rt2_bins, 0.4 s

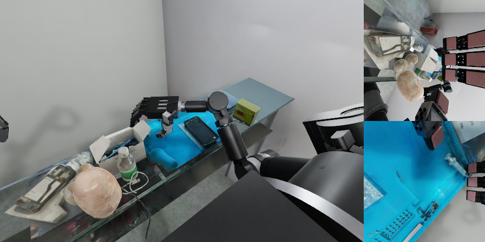R 633 -260 25, -22 87 -45, 94 6 -35, 95, tips -31 89 163, 16 190 211, 14 215 186, 11 234 156. L 588 174 282, -59 -78 19, -74 62 26, 40, tips -21 -99 156, -32 -139 155, -37 -159 131, -36 -177 103. Base. Head -36 41. Camera 96 -37 595, 61 -43 -66, -58 -82 0

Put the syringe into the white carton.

0 126 117 128 128 128 141 48 128 128 128 128 128 128 128 128 128 128 128 128 128 128 128 128 128 128 173 128 128 128 128 128 128 128 128 128 128 128 128 128 128 128 128 128
